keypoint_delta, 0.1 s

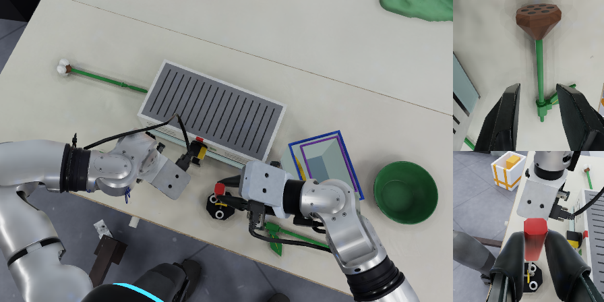R -6 638 112, -89 42 16, 17 0 99, 17. L -154 773 176, -11 99 6, -54 -2 -84, 30. Camera 827, 0 96 26, 100 0 0

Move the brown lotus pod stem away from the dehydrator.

R500500500503500517497500484 L501504496497500509487499504
